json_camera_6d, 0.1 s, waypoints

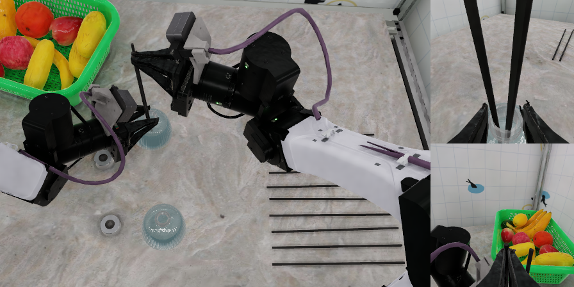R -107 -119 554, -95 -31 6, 31 -86 40, 3. L -127 -50 725, 80 -35 49, 54 77 -34, 29. Camera 708, 9 -45 -89
{"right": {"position": [-0.107, -0.119, 0.554], "rotation": [0.073, -0.399, -0.914, 0.307, -0.863, 0.401], "gripper": 0.003}, "left": {"position": [-0.127, -0.050, 0.725], "rotation": [0.257, -0.540, -0.801, 0.542, 0.767, -0.343], "gripper": 0.029}}

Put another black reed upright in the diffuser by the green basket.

{"right": {"position": [-0.110, -0.119, 0.569], "rotation": [0.080, -0.438, -0.896, 0.304, -0.845, 0.440], "gripper": 0.000}, "left": {"position": [-0.127, -0.049, 0.725], "rotation": [0.263, -0.546, -0.796, 0.540, 0.767, -0.347], "gripper": 0.018}}
